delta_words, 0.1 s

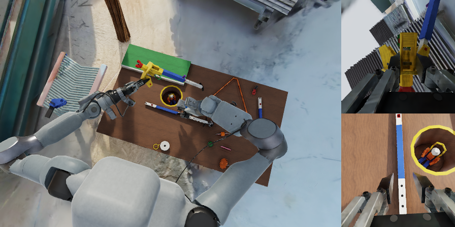R 46 1332 339, -48 87 15, 31 0 95, 35. L -108 1078 427, 88 -4 48, -25 82 52, 22. Camera 1541, 0 97 24, 100 0 0

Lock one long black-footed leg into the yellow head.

R right 1 down 6 cw 1 tipright 1 open 1 L right 0 close 22
